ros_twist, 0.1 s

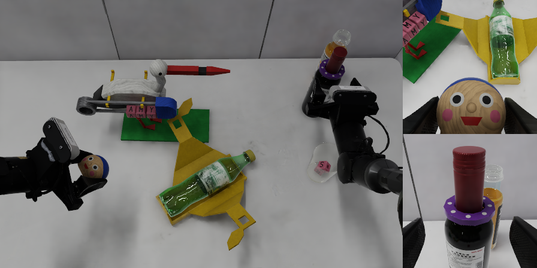R 485 -306 181, 98 0 -17, 0 -100 0, 75. L 268 192 212, 35 -57 -74, -85 -53 1, 55. Camera -1 -13 879, 46 0 -89, 0 -100 0

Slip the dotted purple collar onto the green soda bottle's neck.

right_twist: {linear: {x: 0.049, y: -0.007, z: -0.006}, angular: {x: 0.00, y: 0.00, z: 0.00}}
right_gripper: {position: 0.076}
left_twist: {linear: {x: 0.000, y: 0.000, z: 0.000}, angular: {x: 0.00, y: 0.00, z: 0.00}}
left_gripper: {position: 0.044}
